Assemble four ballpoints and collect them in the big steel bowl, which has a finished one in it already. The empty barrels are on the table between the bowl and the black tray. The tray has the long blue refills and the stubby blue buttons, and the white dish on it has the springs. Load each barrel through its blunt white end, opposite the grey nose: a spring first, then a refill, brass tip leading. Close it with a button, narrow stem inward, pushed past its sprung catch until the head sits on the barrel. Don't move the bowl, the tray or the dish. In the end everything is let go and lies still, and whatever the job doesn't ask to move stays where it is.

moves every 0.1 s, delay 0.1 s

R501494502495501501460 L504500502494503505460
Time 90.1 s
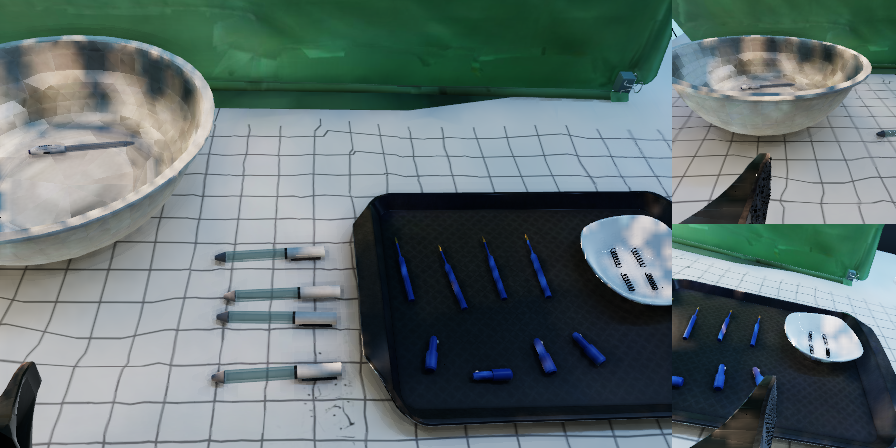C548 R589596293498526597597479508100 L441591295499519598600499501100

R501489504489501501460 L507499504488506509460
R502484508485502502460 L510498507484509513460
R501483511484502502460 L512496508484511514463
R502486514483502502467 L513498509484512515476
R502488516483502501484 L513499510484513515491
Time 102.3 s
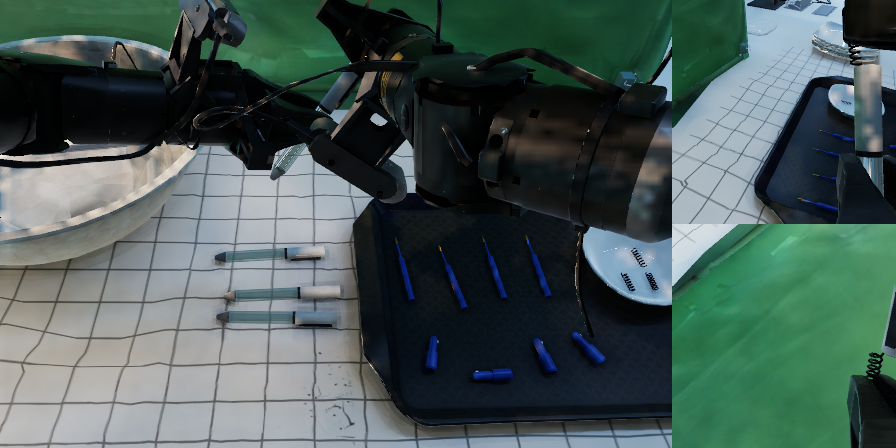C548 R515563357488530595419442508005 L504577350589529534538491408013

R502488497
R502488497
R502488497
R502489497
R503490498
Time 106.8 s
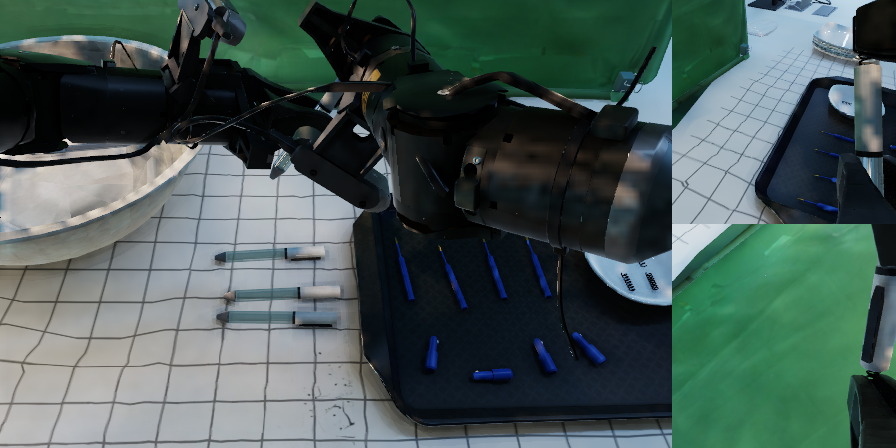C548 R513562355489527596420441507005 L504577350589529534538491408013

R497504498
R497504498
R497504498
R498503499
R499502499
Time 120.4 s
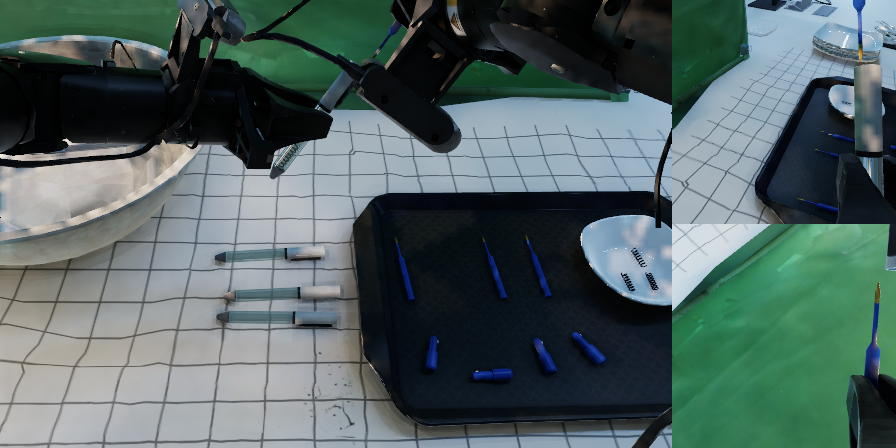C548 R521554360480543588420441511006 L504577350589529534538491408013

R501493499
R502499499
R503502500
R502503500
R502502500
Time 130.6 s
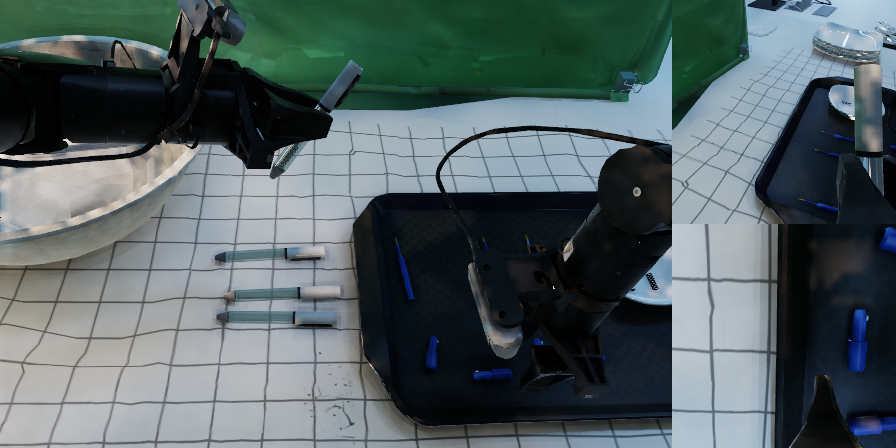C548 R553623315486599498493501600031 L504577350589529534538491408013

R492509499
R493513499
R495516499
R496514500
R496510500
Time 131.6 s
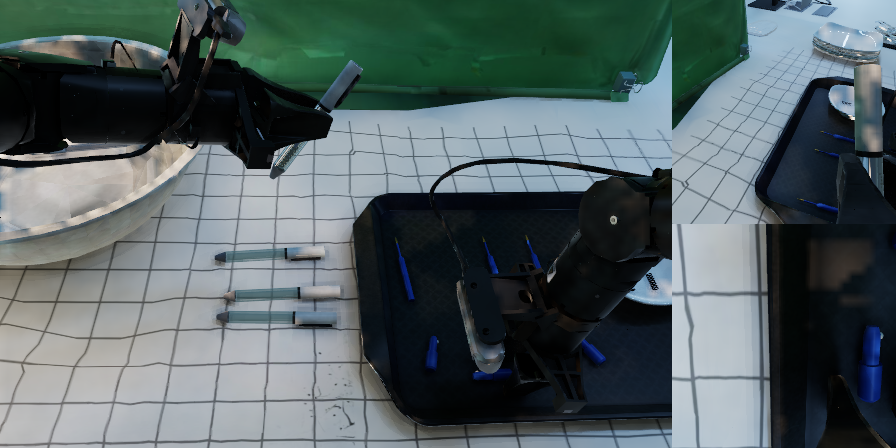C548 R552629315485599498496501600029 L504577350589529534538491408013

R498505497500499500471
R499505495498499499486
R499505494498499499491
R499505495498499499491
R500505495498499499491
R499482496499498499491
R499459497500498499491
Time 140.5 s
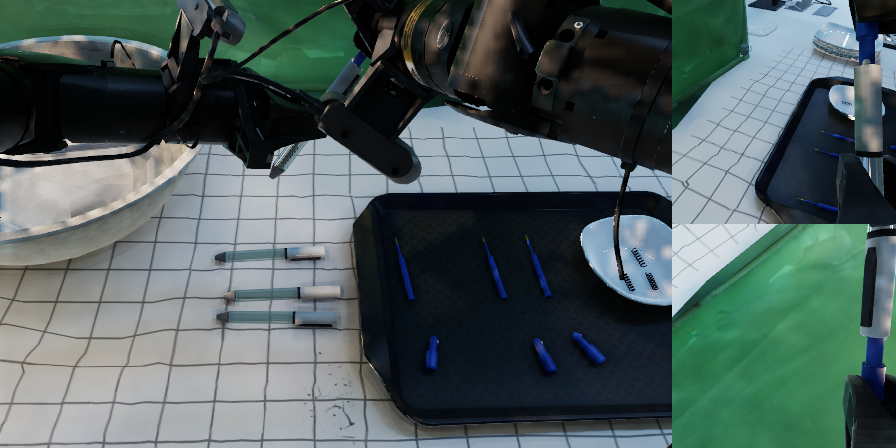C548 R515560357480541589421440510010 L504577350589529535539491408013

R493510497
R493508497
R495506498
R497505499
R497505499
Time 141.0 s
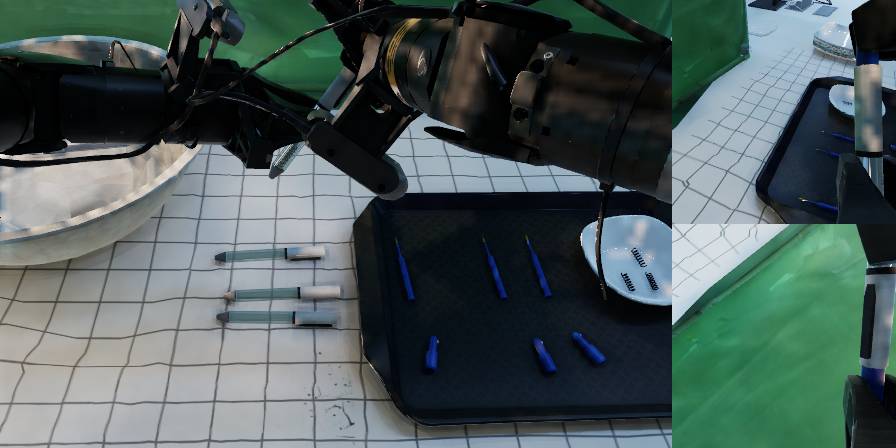C548 R513563356480541589421440510010 L504577350589529535539491408013

R497505499
R497505498
R499502499
R501500500
hold
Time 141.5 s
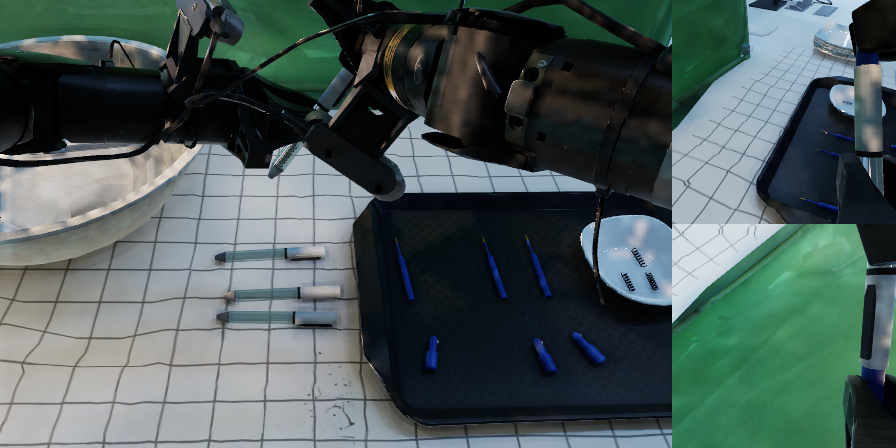C548 R513563356480541589421440509010 L504577350589529535539491408013

hold
hold
hold
R501500500499500501517
R501500500499500501517
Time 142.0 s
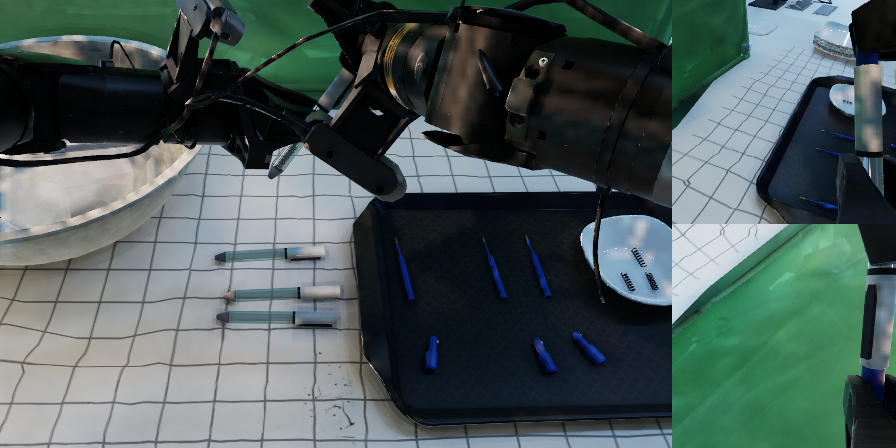C548 R513563356480542589420440510014 L504577350589529535539491408013

R501500500500500500512
R502498501
R502498501
R501498501
R501497501
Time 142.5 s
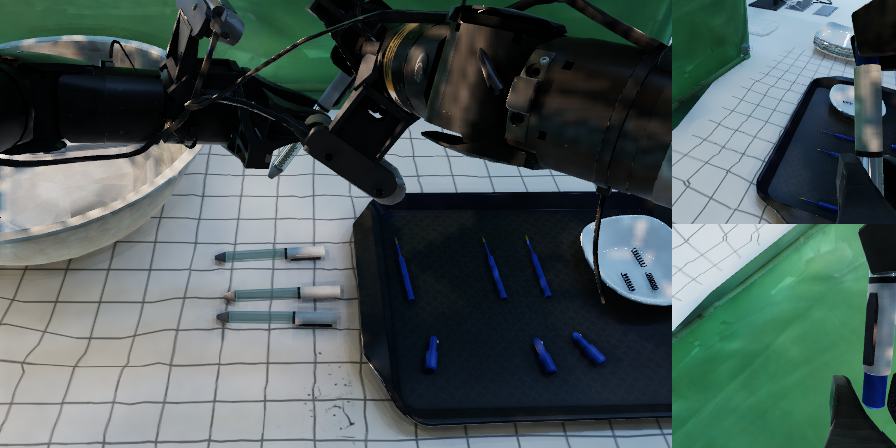C548 R513564355480542588420440510025 L504577350589529535539491408013

R512487505
R522478509
R523476509
R523480507500503503500 L486503505500499504490
R520487504499505505500 L473507510501497507490
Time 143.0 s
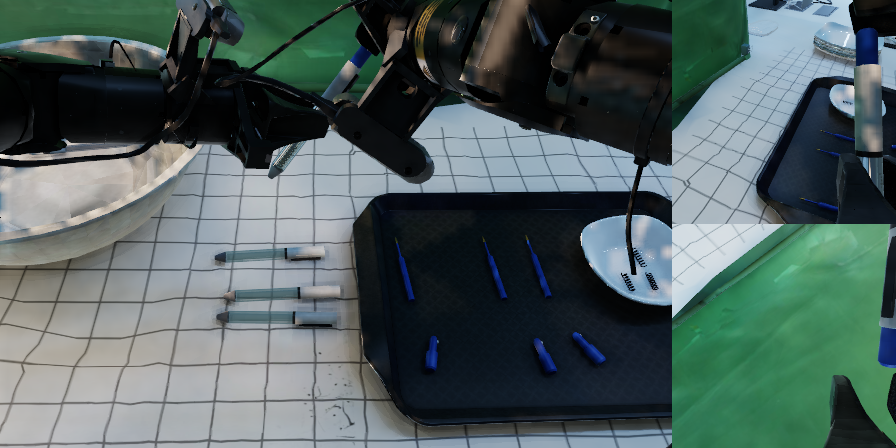C548 R519559358480542588420441510025 L503577350589529535539491408013

R519492503498506506500 L466509513501497509490
R518498501497508507500 L460511514501496511490
R518504500496510507500 L459512514500496511490
R518508499496511507500 L461513514500496511490
R519510499496512507500 L460514514499496511490
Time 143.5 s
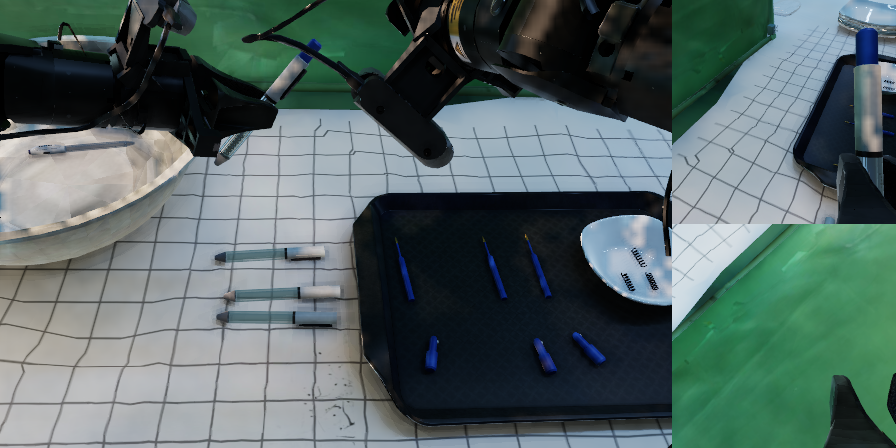C548 R524559358484544588426435519026 L488579356583539541545499411013

R519509499496512507500 L459516515499496511490
R519508499496512506500 L460516514499497510490
R519507499497512506500 L459516514499496511490
R520508498497512506500 L458516514499496511490
R519508499497512506500 L460515514499496511490
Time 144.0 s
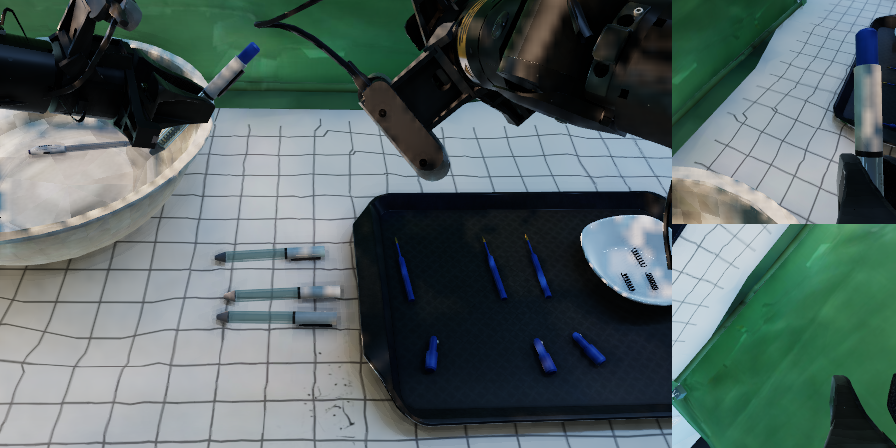C548 R529563357492547588435431532026 L473583362574549546549506413013

R519508499497512506500 L459515514499496511490
R520508499496512506500 L457516514499496511490
R519509498496511506500 L459515513499496510490
R520509498496512506500 L457516514499495511490
R519510498496512507500 L457516515499495511490
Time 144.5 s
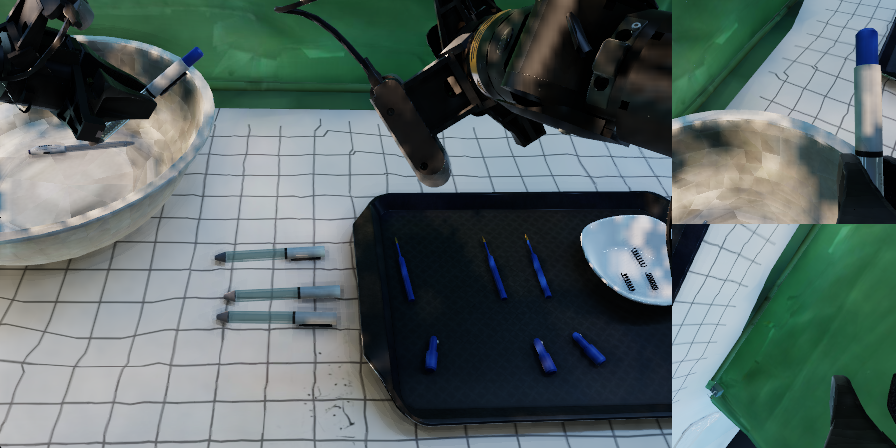C548 R534567357500550586445428542026 L457587368565558550552514416013

R518509497496512507500 L458515514499495511490
R518510497496512507500 L457515514499495511490
R519511497496512507500 L456515515499495511490
R519510497496512507500 L457515515499495510490
R519510497496512507500 L456517514499495511490
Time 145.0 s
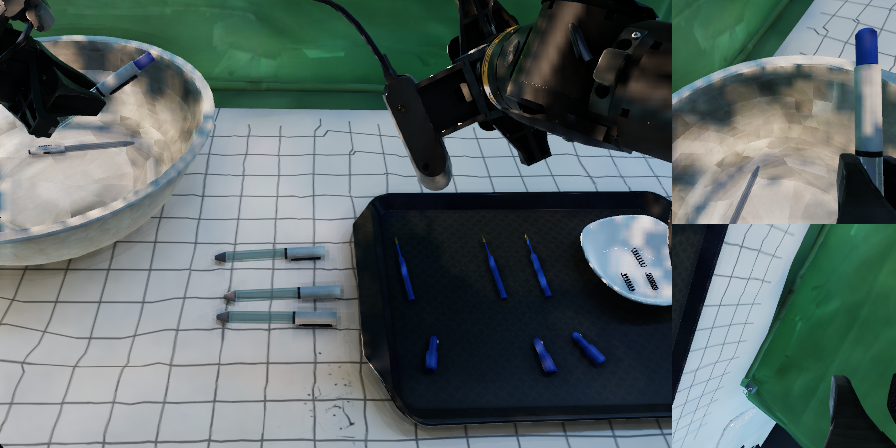C548 R540571356507554584458426552026 L441591374554565553554522419013

R518510497495513507500 L456519514498494511490
R518510497496512507500 L458519513498494511490
R518511497496512507500 L460525513497494511490
R518512497495512507500 L462532512495494512490
R517511496495512506500 L465533511495494512490
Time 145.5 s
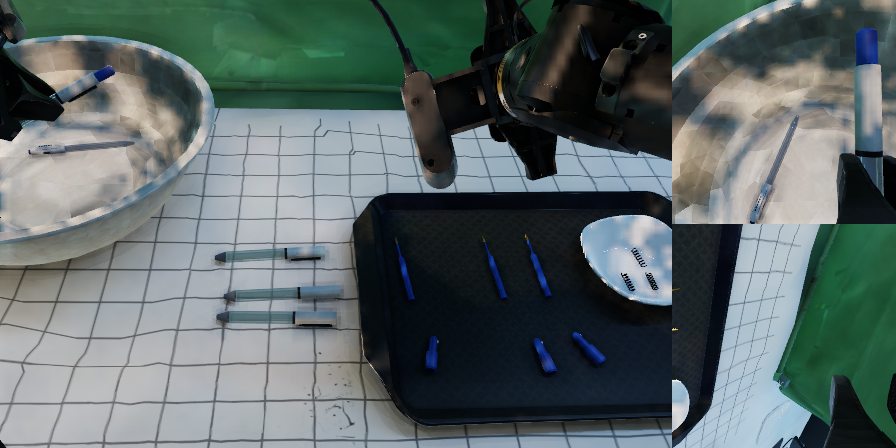C548 R545574356513559580472425560026 L428598379543573553554526420013

R517512496495512506500 L472539508493494511490
R517513496495512506500 L479543505492494510490
R517513497495512506500 L484542504492494509490
R517514497495512506500 L489544503491495509490
R517515497495512506500 L494546502490496508490
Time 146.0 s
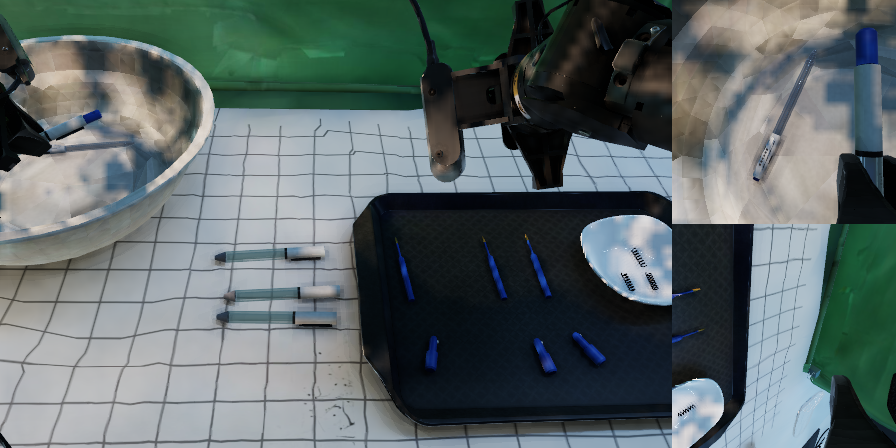C548 R550577355518563575487426566026 L420614380531583546557523421013

R517516497495512506500 L496544502491496508490
R518518496494513507500 L495534502495497506490
R520519495493515508500 L495524503498498504490
R522520495493516509500 L495515502500499503490
R522521495493516509500 L495511501
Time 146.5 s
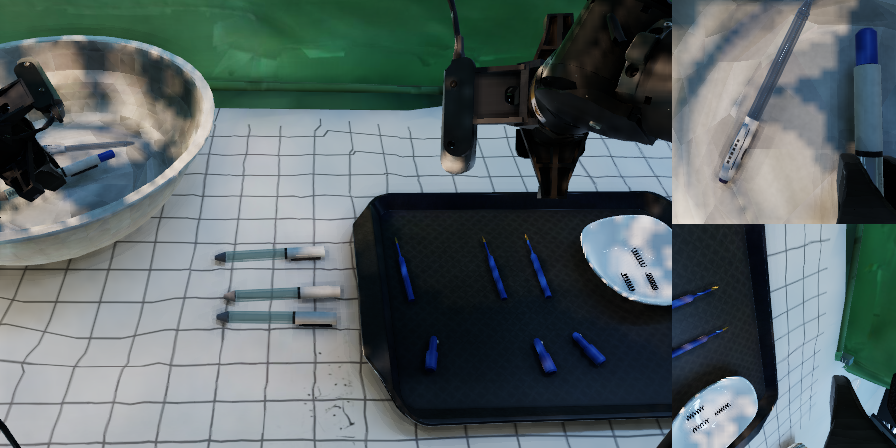C548 R556582354522569569505429570026 L420626380525588540558519421013

R522521495493516509500 L496509500
R521521494493516509500 L497508499
R521521494493516509500 L497508499500500502514
R521521494493516509500 L497507499499500502509
R519518494493515508500 L497491500501501502506
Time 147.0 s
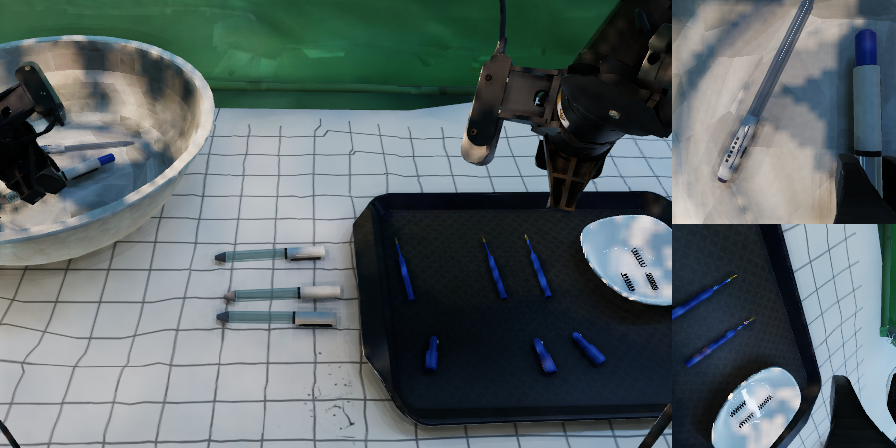C548 R564589353525577559528436571026 L420627380525588540558520421022

R516517494493513507500 L498475499503503502500
R515515494494512506500 L499462499505505503500
R510511496495508504500 L499465500505505503500
R511511496496509504500 L506464496504506502500
R512512496495509505500 L512465490503506501500
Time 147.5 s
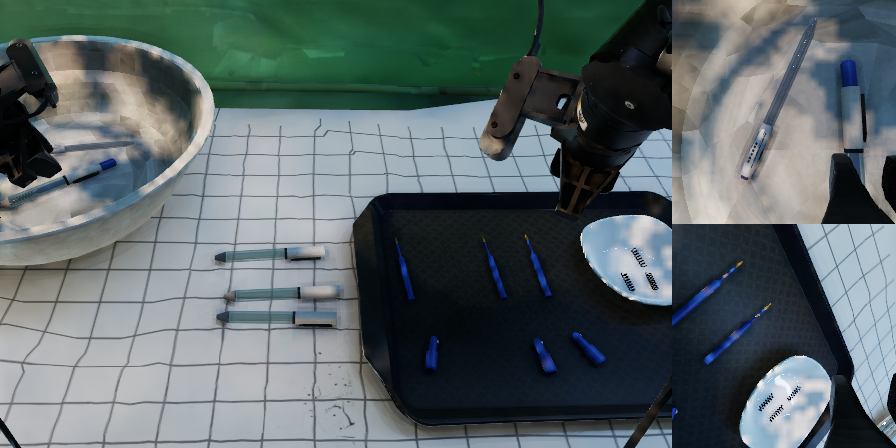C548 R568593352526582551542442570026 L420617380525586544554525420022

R514513496495511506500 L518462486503507501500
R511511496495508504500 L513473488502505501500
R510511495496508504500 L521480485501506500500
R510512495495509505500 L528484480500506499500
R512513495495511506500 L534483476500507498500
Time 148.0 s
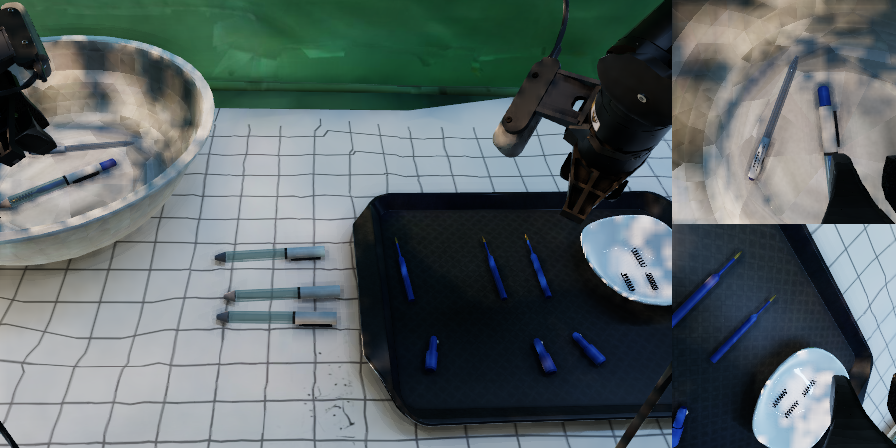C548 R572596351526585546552448567026 L426606375527586544548527417022

R510511496495508504500 L526485483500505498500
R510511496496508504500 L527486483500505498534
R511512496495509505500 L530487479500505498534
R513513495495510506500 L536486474499506498521
R509511496496508505500 L528488482500504498500
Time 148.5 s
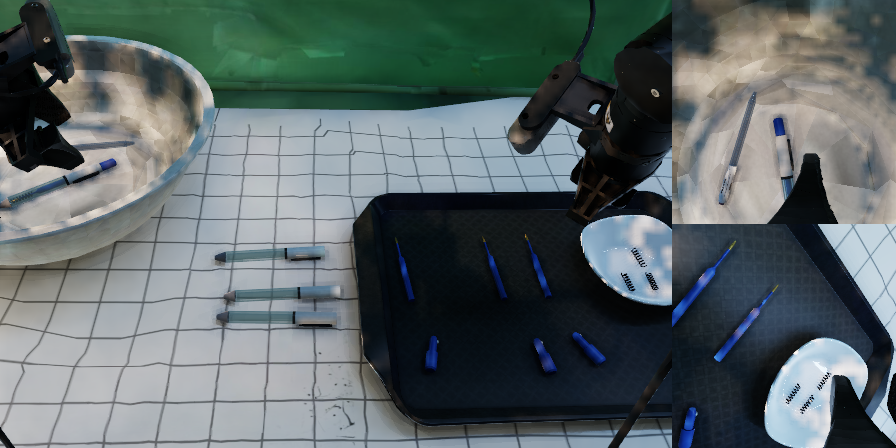C548 R576599351525588540562454563026 L439601367532585542542526413054

R509510496496508505500 L527488483500504498500
R510512495495509505500 L529488479499504498500
R512513495495510506500 L534486475499505498500
R509511496495508505500 L527489481499504498500
R509511495495508505500 L527489481499504498500
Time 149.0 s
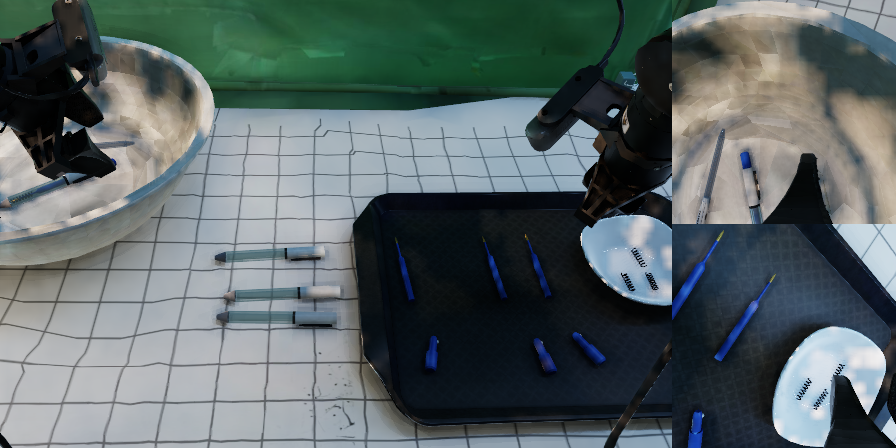C548 R580602350523591534571460558026 L450595360536584540536527411054

R509511495495509505500 L530489478499504498500
R511512495495510506500 L534487474499504497500
R508509496496508505500 L526490480499503498500
R508509496496508505495 L526489481499503498500
R509510496496509505495 L529489478498504498500
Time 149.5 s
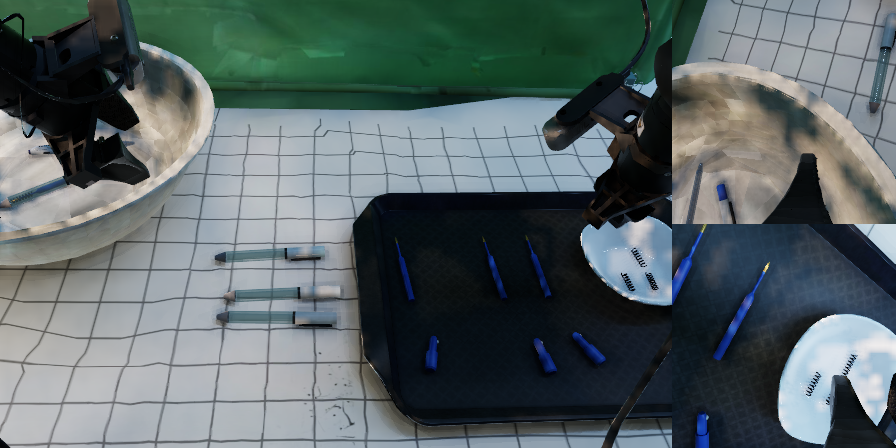C548 R583605349520594529579467552024 L461591353540583538532527409054

R511512496495510506500 L534487474498505498500
R509509496496508505500 L525491479498504498500
R508509496496508505500 L525491479498503499500
R508509496496508506500 L527492477498504499500
R510511496495510507500 L532489474498505499500
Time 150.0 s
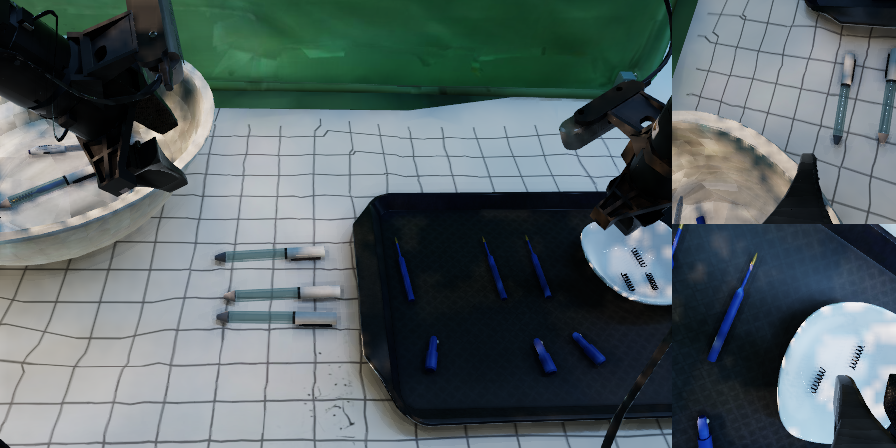C548 R587609348517596524585474545021 L474586345544583535527525407054

R508509497496507505500 L523492480498504500500
R508509497495507505500 L523502479496505501500
R508509497496508506500 L525511477495506501500
R510510496495510507500 L529515474494507502500
R511510496495510507500 L522525480493507503500
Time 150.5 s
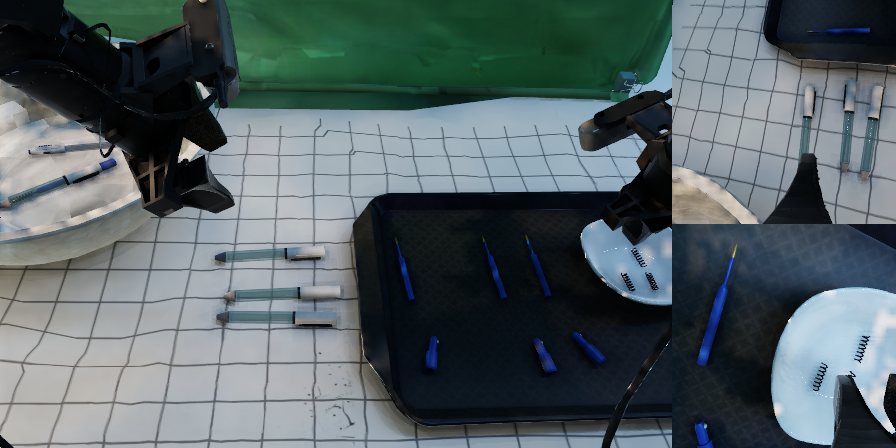C548 R591612348513598518591481536021 L486586336548584527518520404054

R510510496495510507500 L513534488493507503500
R510510497495510507500 L506543493492506504500
R506507498496507505500 L503535497494505503500
R507507497496507505500 L503534498494504503500
R507508497496508506500 L502537499494505503500
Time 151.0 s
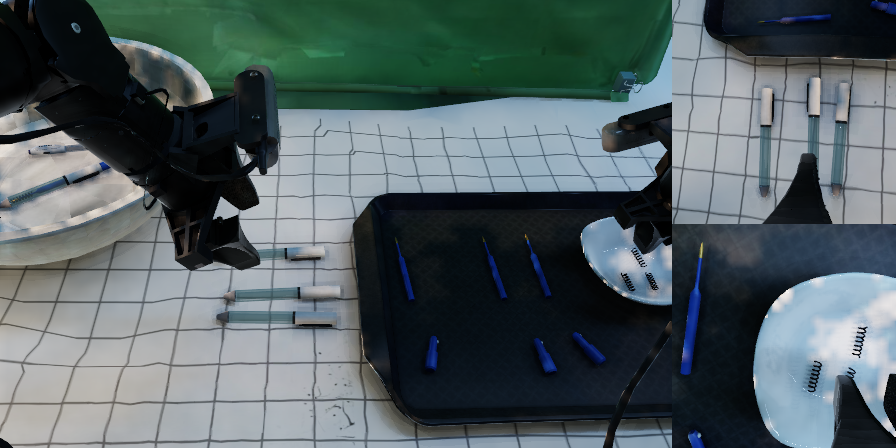C548 R595616347508599513596489527021 L489599332546588515510512401054

R508509497496509507500 L502542499493505503500
R506508497497508506500 L501534498494504502500
R505509498497506505500 L501529498495504502500
R503510498497505504500 L501525499496503502500
R503511498497504504500 L501524499496503502500
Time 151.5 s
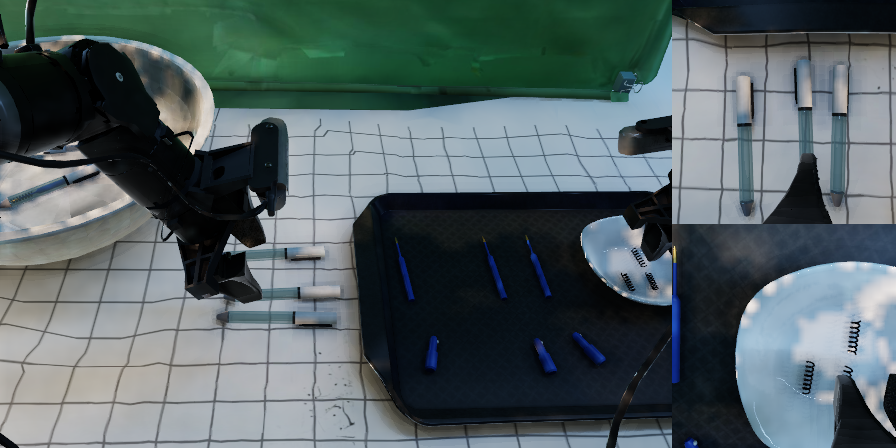C548 R598619347503599509598495518021 L489611332543590506504504400054

R502509498498504503500 L501522498496502501500
R502508498498503503500 L501518498496502501500
R501507498498503503500 L501515498497502501500
R501508498498503503500 L501513498497502501500
R501507499499503502500 L501512499
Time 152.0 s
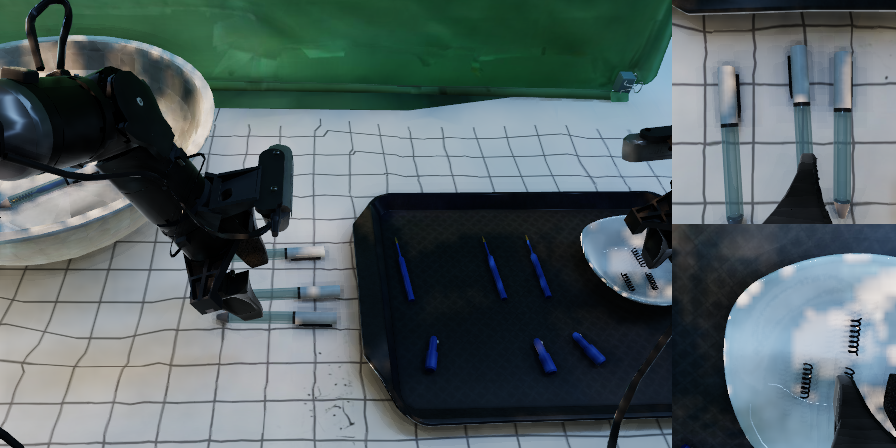C548 R598621346501600507599498515021 L489618331542591500502500400054

R501507499499502502500 L501512499
R501507499499502502500 L501511500498502501500
R501506499499502502500 L501509499
R500505498 L502506498
R500504498 L502503500
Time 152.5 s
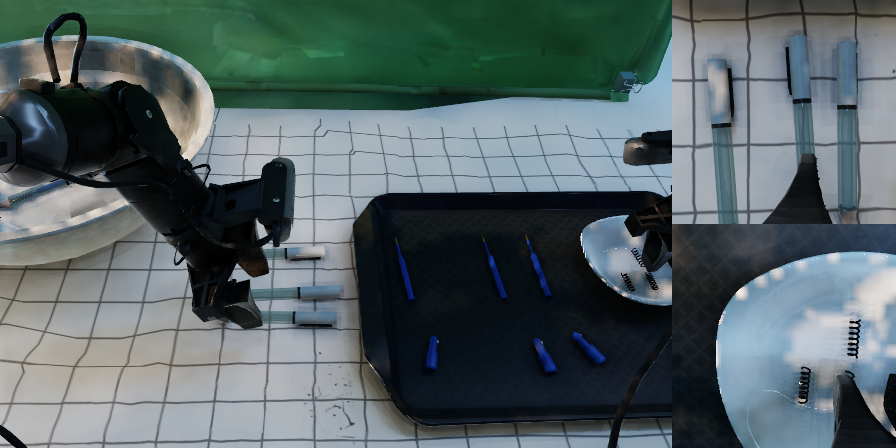C548 R599623346501600507599498514021 L489621331541591498501498400054

R500504499 L501501500
R500503499 L501501501
R499503499
R499502499
hold
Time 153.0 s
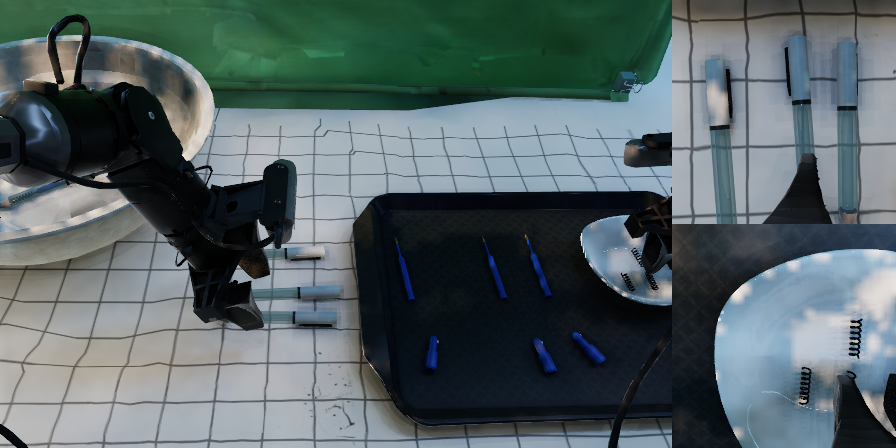C548 R599623346500600507599499513021 L489622331541591498500498400054

hold
hold
hold
R498504503495499499495 L506507499500500500475
R496507505490498499495 L512514497500500500475
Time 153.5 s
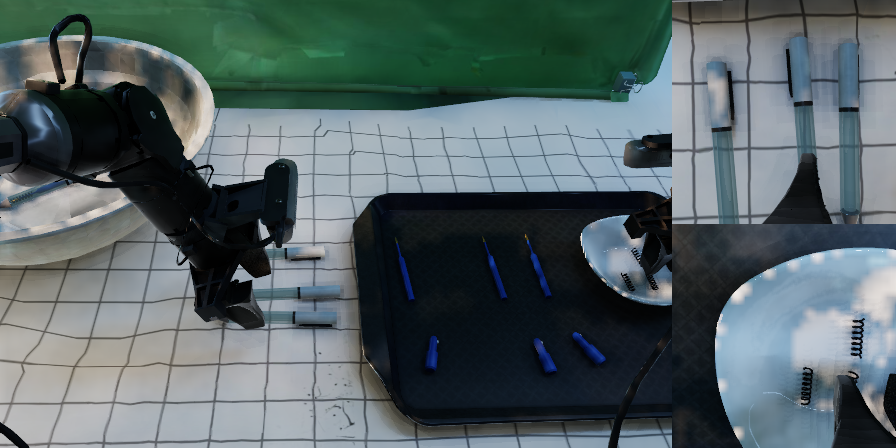C548 R599624346500600506599500512019 L490622331541591498500498400044

R496508507489498499500 L516515498500500500486
R496507506490497498500 L517514499
R497506503494498498500 L511517498
R497506501497498498500 L506520499
R498506500 L502517500
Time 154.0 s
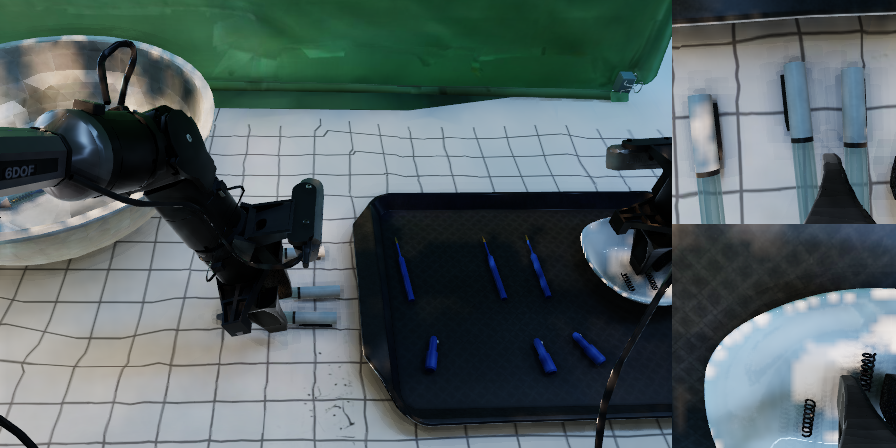C548 R598628349500600496599501513017 L495628331540591497498498400032

R498507500 L500514499
R498508499 L499510498
R498509499 L499508497
R498509499 L499506497
R498508498 L499505496
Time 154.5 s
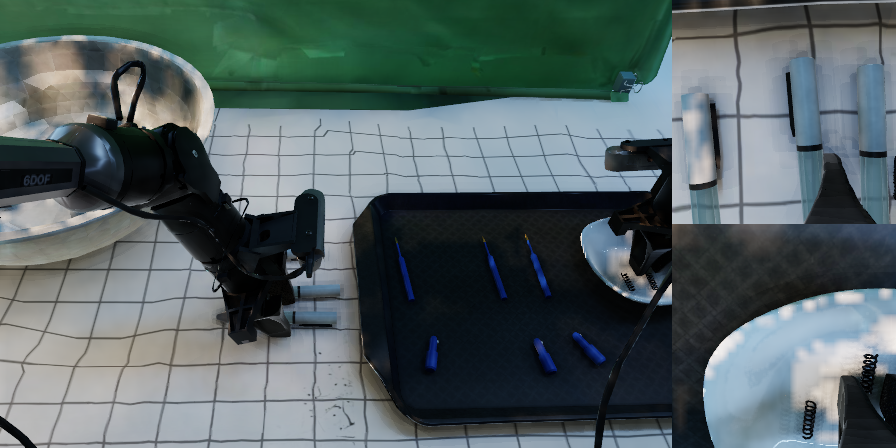C548 R598628349500600496599500513017 L496631331541591498498499400031

R498508499498498499484 L498505496499499500469
R498508499498498499484 L498505496499499500469
R497507498 L498505496499500500484
R497507498 L498504497499500500488
R497507498 L498504497499500501488
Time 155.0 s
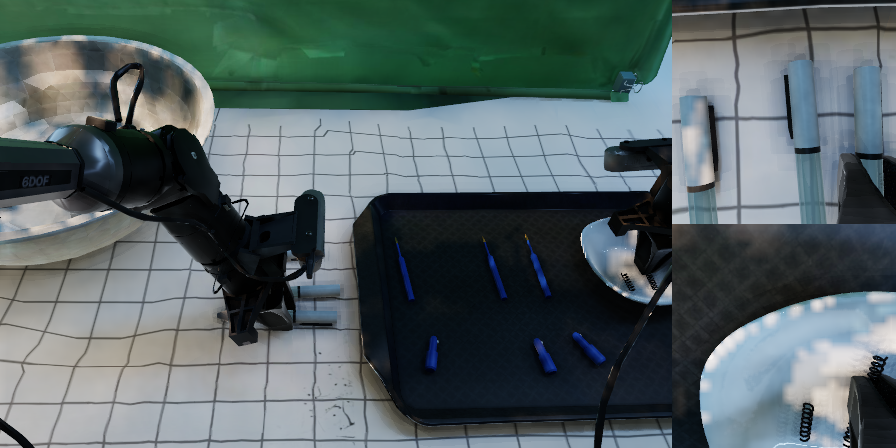C548 R599628349501600496599499514006 L496631331542591499499499400013

R497507498 L498504497499500501488
R495483498503499500496 L497490497
R493460499508498499496 L496475498
R479448501515495497496 L496463500500499500490
R467440506521492495496 L497451502501499498490
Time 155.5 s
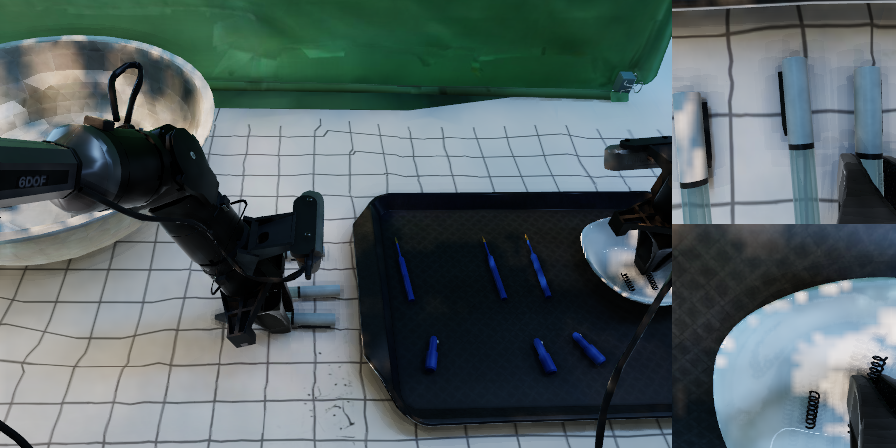C548 R596622348502600501599498516006 L495629329540591496499496400013

R474457506516470493496 L501447509503497493490
R486475504508450491496 L502447514504495490490
R498487502502435488496 L504454515504494487490
R502489501500430486496 L507457516504493485490
R502489501500428486496 L508460516504493485490
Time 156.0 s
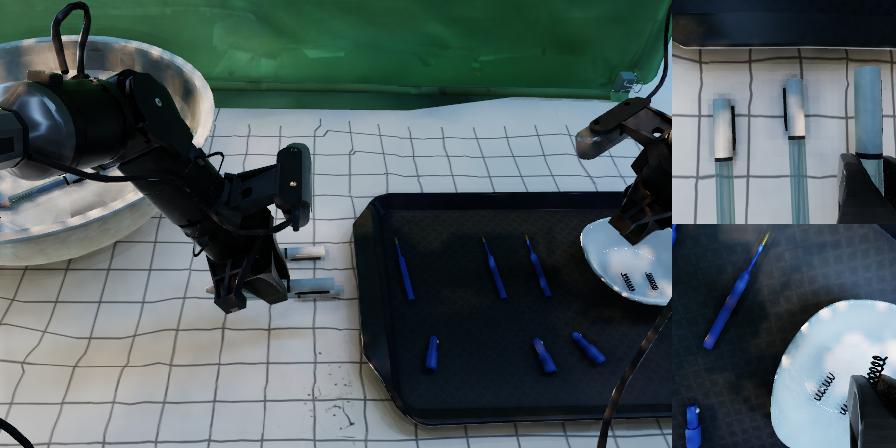C548 R589615349505599514569487572006 L495615332550587500505497400013

R502489502500428486496 L508461516505494485490
R501489502500429486496 L508460516505494484490
R502488502500429486496 L508460515505494484490
R490479504505449488496 L507462514505495485490
R478469505511469491496 L507464512505495487490
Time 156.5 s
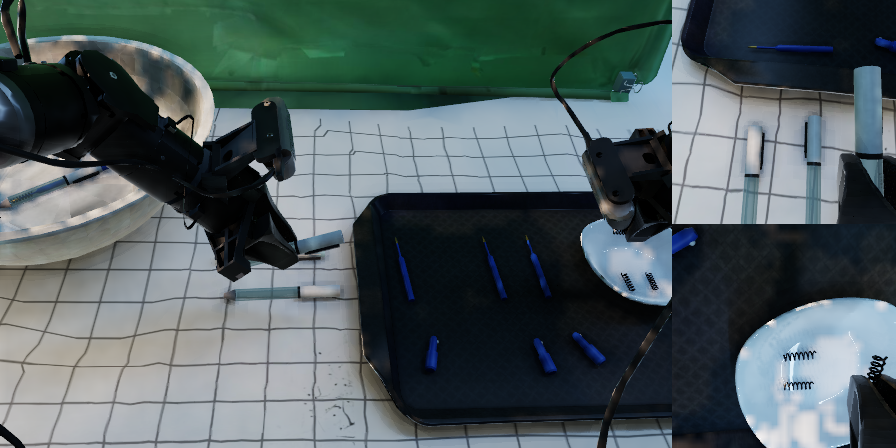C548 R590614350505599516477485596006 L498606337565576508515497401013

R473464505515485494496 L506468510504496488490
R469462505516490495496 L505468509504496489490
R469461505517492495496 L505469509504496488490
R471463505516493496496 L504470507504496489490
R471462505517493496496 L505469507504496489490
